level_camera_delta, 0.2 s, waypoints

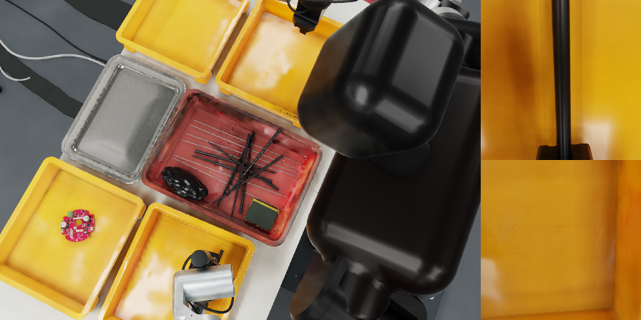R 187 948 606, 2 100 2, 50 -3 87, 45. L -75 1079 -67, 0 100 1, -93 0 37, 7. Camera 1104, 0 97 22, 100 0 0

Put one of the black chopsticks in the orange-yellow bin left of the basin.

L500498500500500500508
